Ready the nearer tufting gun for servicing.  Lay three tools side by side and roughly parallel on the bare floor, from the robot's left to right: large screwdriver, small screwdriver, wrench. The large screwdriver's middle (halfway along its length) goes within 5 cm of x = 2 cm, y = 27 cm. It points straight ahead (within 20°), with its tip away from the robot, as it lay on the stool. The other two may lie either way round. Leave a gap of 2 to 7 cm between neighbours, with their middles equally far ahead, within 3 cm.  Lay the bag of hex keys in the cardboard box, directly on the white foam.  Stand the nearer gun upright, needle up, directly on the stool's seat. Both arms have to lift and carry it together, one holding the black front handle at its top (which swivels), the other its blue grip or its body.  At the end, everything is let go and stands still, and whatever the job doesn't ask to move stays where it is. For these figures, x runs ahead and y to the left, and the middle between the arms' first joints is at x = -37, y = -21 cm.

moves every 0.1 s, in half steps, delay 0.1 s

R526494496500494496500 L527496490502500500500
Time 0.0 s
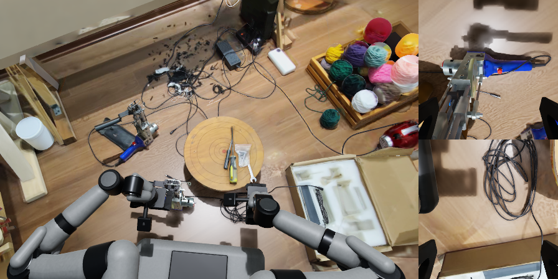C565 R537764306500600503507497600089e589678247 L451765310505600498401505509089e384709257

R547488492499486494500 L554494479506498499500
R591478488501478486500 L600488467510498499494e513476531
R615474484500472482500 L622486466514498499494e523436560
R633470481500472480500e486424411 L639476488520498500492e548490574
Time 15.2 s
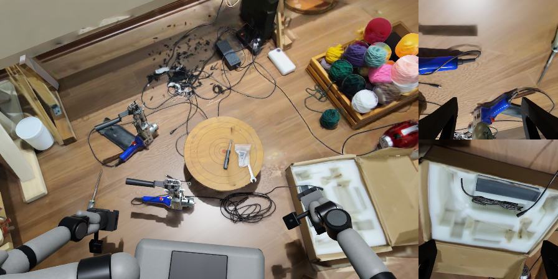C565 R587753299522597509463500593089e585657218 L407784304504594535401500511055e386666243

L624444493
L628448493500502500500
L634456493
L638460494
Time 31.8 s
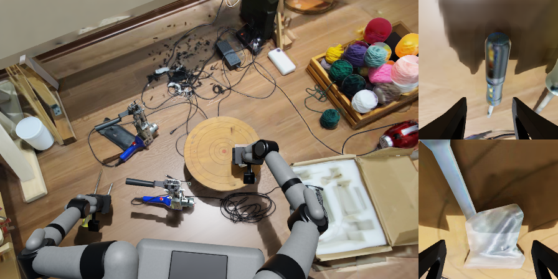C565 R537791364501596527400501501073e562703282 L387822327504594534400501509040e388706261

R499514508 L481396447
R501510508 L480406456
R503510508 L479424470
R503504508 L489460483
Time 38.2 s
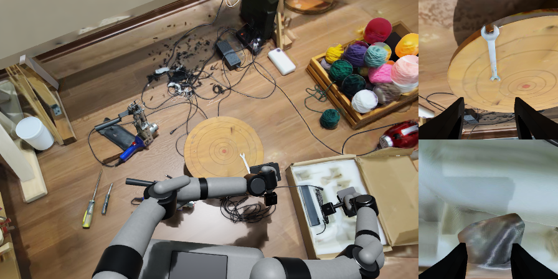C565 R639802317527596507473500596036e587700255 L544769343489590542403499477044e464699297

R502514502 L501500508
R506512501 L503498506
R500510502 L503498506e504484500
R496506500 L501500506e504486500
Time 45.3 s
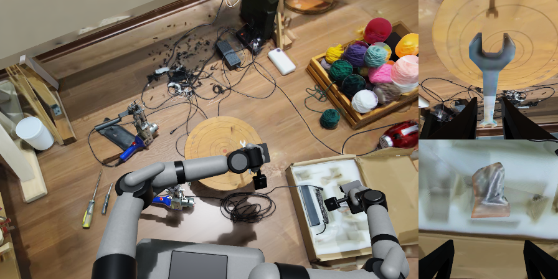C565 R634780316527596508473499596060e591682246 L532747350492592537403502476021e450687300

L359462468500504504490e372422461
L360468464502506502490
L364470459500508502490
R473492494498502502500 L362474458500508502490
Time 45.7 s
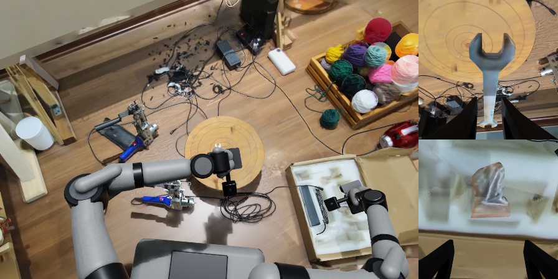C565 R634780316527596508473499596060e591681245 L505737341494592538401501483021e422673292

R445484491499504506500 L362474456500508502490
R406468486501504512500 L360478460500508502490
R390454483501506512500 L360484462500506502490
R380450478501508512500 L358494464500506500490
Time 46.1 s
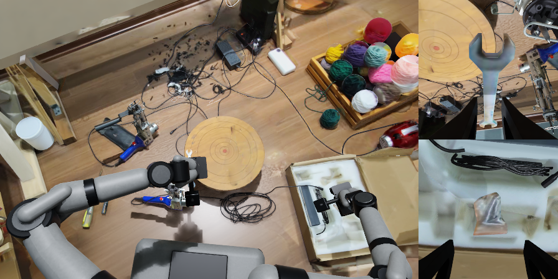C565 R619778313521598506476499597060e591676241 L479732332496592538401500490021e402663274

R380450482501508512500 L359500466500508500490
R378452480501508514500 L359514472500508502490
R378452480501508514500 L361524474500506502490
R376454478499508514500 L367540471498508502490
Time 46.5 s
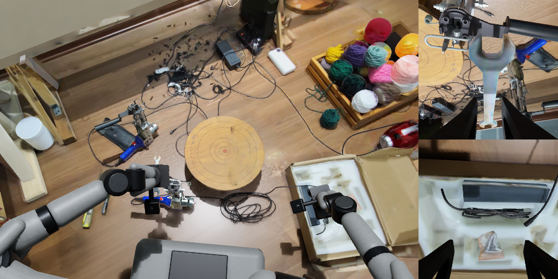C565 R594769308511599504482498598060e589667233 L452733327499592539400500497021e392657252

R374454481499508514500 L367552473498506500490
R372456483501506514500 L370564477498506500490
R370458485501506514500 L370570477498506502490
R371462489499508514500 L384584478496506502490
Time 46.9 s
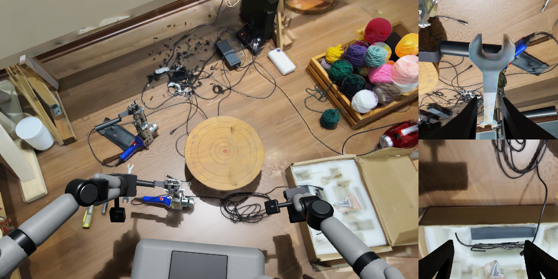C565 R570762304502600503487497599060e588663229 L430741323502592540400500503021e389656239

R367462493499506514500 L394596479494506501490
R359466496499504516500 L414612485
R357468498501504516500 L431622492498502500490
R358468504501504516500 L463636495
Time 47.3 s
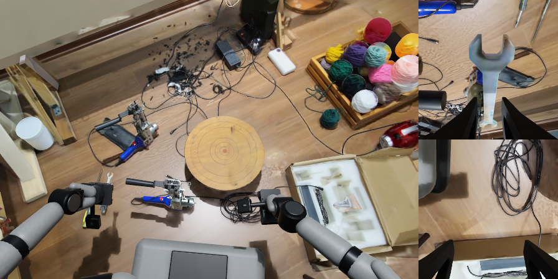C565 R542755300491600501496499600060e587664234 L406761321502592539400499507021e388660241

R354466510503504516500e480510590 L478642496
R353468517505504516500e469514605 L492646501
R355470518505502514500 L496646502
R355470520503504516500 L501646510e499612558
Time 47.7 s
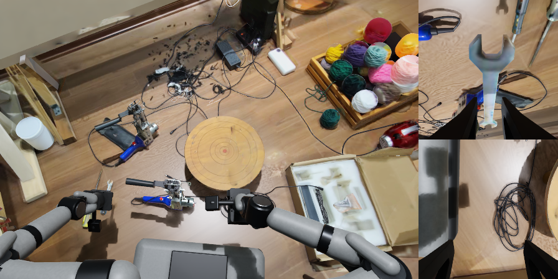C565 R514749301481598501502499600060e583668251 L400788322502592539400499507021e387674254

R353476513502504518500 L506640522e506622550
R352478511500504518500e427560613 L508636527
R350478511500504518500e411554604 L512634521494502499490
R360478524503504514500 L518600521
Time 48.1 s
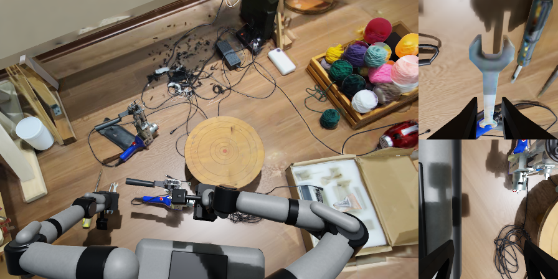C565 R486745303470596502507500600060e573680273 L398814329501592538400498507021e389695264

R360480528503502514500 L521568516
R374496531501502510500e399518561 L512544501
R383500540501500508500e402492547 L499532494
R398504551 L502520496
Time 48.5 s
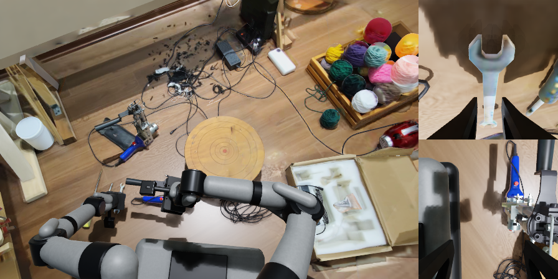C565 R462744309465593502510501599060e554688287 L401827332503593538400499508021e394708269

R402506551 L500514502
R415510543 L504510502
R423506539 L502506498
R452500522e454484506
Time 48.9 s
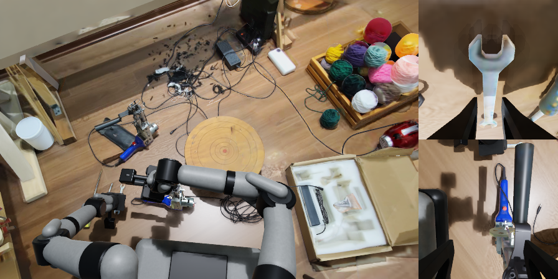C565 R446747318464593502511502599060e538687293 L400829332502593538400499508021e395710269

R477496508e480486502
R492494501
R494496503
R494496503
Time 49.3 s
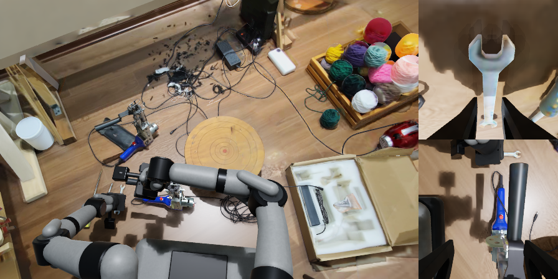C565 R442747320463593503509501600060e533685293 L400829331502593537400499508021e395710269

R494498503
R494498503
R494496503
R494496503
R494496503
R494498503
R494496503
R496498502
R496498502
R496498502
R496498502
R496498502
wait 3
L500500500500500500526
L500500500500500500526
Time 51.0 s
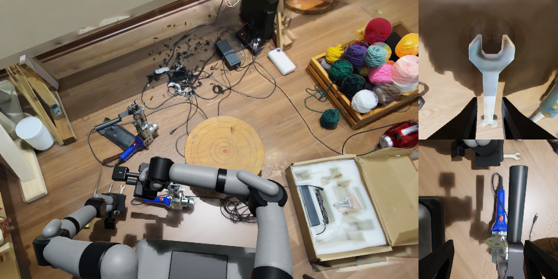C565 R442746320463593503509501600060e533685293 L400829331502593537400499508021e395710269

L500500500500500500523
L500500500500500500506
hold
hold
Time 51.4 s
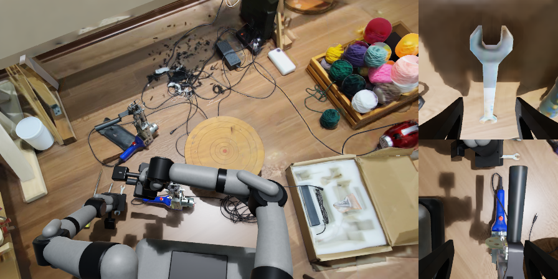C565 R442746320463593503509500600060e533685293 L400829331502593538400499508045e394709269

hold
L500482500
L500464500
L498454500492490495500
L490454503485478491500
L492456499479466486500
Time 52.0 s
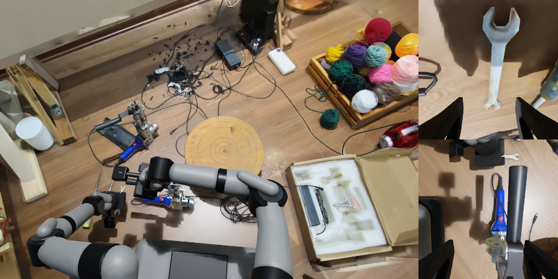C565 R442746320463593503509500600060e533685293 L401823331505594535400503504046e393705269

L496454502474458482500
L498456502472456480500
Re498488498 L498458502474458478500
Re498486498 L504472498472458480500
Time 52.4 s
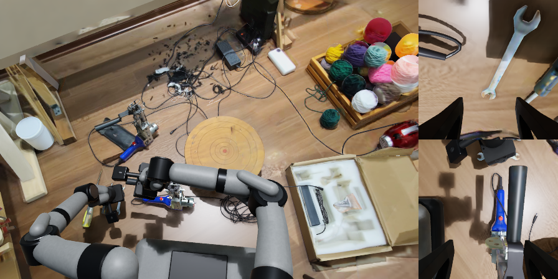C565 R442746320463593503509500600060e533685293 L403815331512597520405516474046e392701270

L516482495472458480500
R495514514500504500500 L534492495472458478500
R490530527500506500500 L544498496472458476500
R487542533500506500500 L544502494470458478506
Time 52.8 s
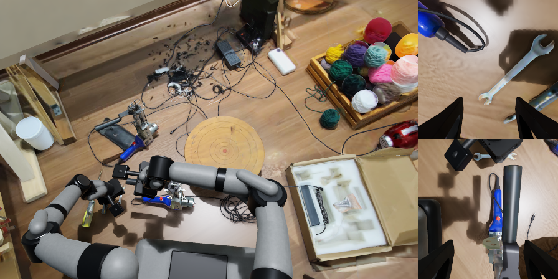C565 R442748323463593505511500599060e532684293 L406811331522597507421522443046e393701272

R480544528498504500500 L544504492470458478506
R481542518 L545506490470460476506
R481538508 L543504490472460476500
R482532498 L541504490472458476500e499524494
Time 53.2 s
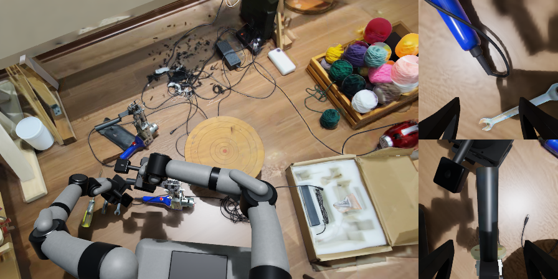C565 R440756329464593507515499599060e528687294 L414811331537593497445520419052e395704273

R482528496 L541506490470458478500e499522490
R484526495 L543508488470458478500
R484526495 L547504488470460476500
R485526493 L561514485476470480505
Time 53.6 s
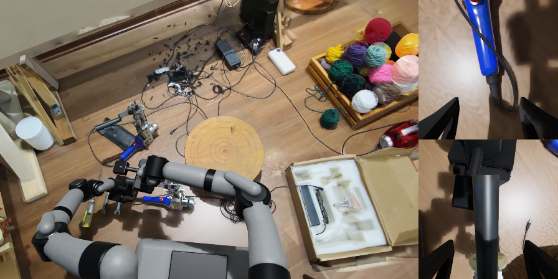C565 R437762330464593507515499599060e524690294 L422811331553585495477509403053e395708272

R485526493 L573528484481478486505
R490516495 L581538483489492491500
R494506495 L573538488497498494500
R494500495 L549534492
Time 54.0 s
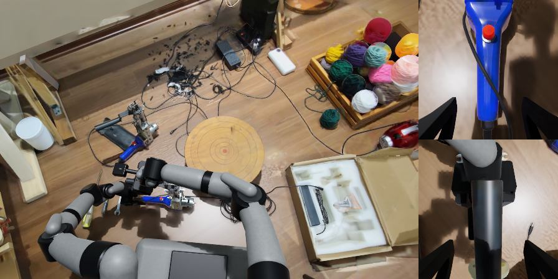C565 R436766330464593506515499599060e522692294 L434816329560580495491501400057e397712273

R496500494 L535530491
R496500496 L528528494
R496500496 L520528494
R498500496 L510518497
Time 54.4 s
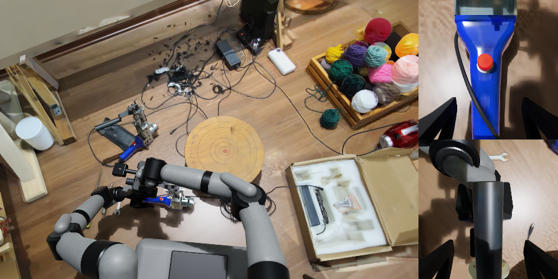C565 R436766330464593506515499599060e522692293 L441821328561579494489501401057e400717273

R496500494 L506506497
R496500494
R496500494
R496500496
R498500496
R498500496
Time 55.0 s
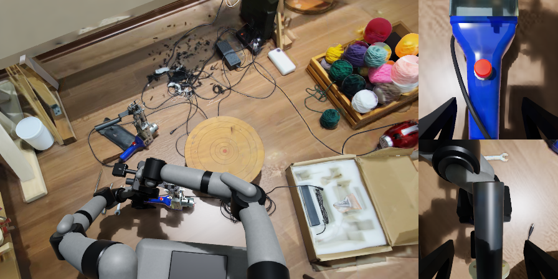C565 R435766330464593506515499599060e522692293 L442824327561579494490500401057e401718274

R498500496
hold
R498500498500502502460 L498502500500500500460
R498500498500502500460 L498500500500500500460
R500500498500500500460 L498500500500500500460
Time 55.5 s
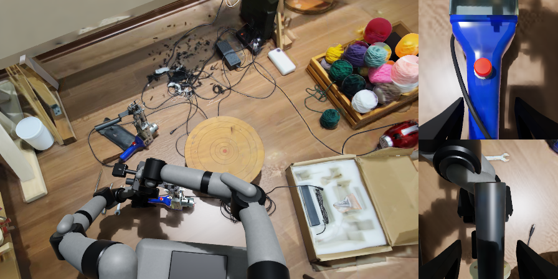C565 R435766329464593506515500599047e522692293 L442824327561579494490500401044e401718274

R500498500500500500475 L502500498498502500476
R500498500498500500480 L502500498498502500476
R500498498498500500480 L502500498500502500476
R500498498498500500480
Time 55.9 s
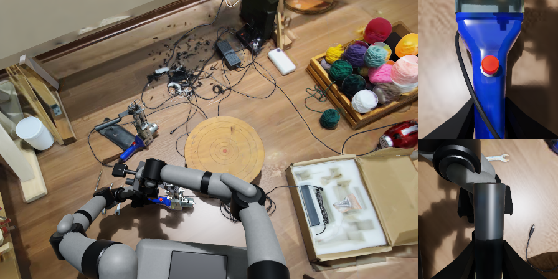C565 R435766329464593506515499599021e522693293 L442824328561579495490501400025e401718274

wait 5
R494484499499500494490 L508482497497500492490
R488468499499500486490 L514464497497500486490
R484444501499500488490 L514444499499500486490
R478424506504500496490 L515424511503500488490
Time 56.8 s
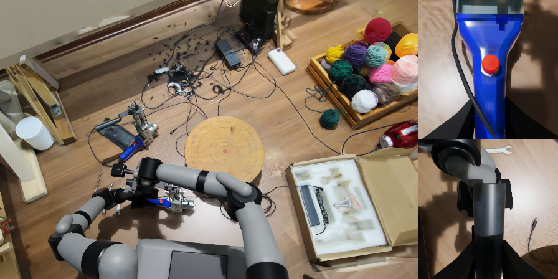C565 R436765328470595503515502599021e519690293 L442822325563577492490498401025e400716273

R483408510 L513406517503500492490
R486398505 L511398515503500494490
R488390505 L513388513503500494490
R488386505 L511384513504500496490
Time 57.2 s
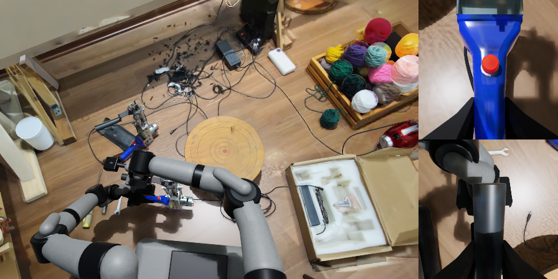C565 R435752329472596503516501599021e517683293 L442809326565576492490498401025e395707271

R489380507 L511380513
R488380505 L513380511
R501386512 L526386518503500494490e482440477
R512392521e503412470 L538392525501500494490e489452483
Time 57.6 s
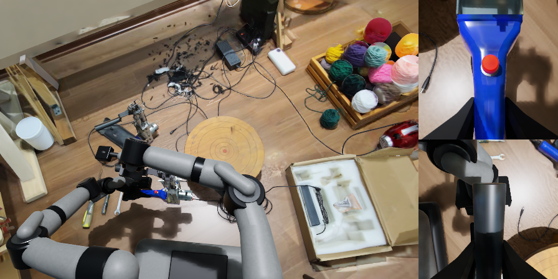C565 R435730330472596504516501599021e518670291 L442787327564576493491498400025e390691267

R540422541e522426472 L566424547501500494490
R555448558506498503490 L586450563503500494490
R568474564 L602474570501500492490
R572480564 L606482567501500492490
